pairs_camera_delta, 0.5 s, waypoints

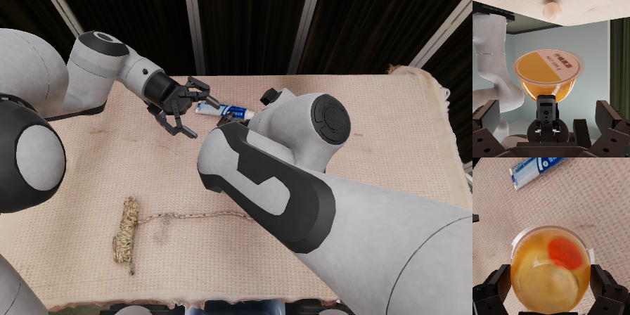R -1 -37 678, -39 4 92, 74 62 28, 70. L -72 -88 685, 82 56 -9, 56 -78 26, 85. Camera 828, -1 -37 -93

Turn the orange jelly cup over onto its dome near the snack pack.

R: position x=+0 y=+0 z=-1 rotation rx=+0.1 ry=+0.7 rz=+0.3 grip=-40 | L: position x=+62 y=+44 z=-5 rotation rx=+0.1 ry=+0.1 rz=-0.1
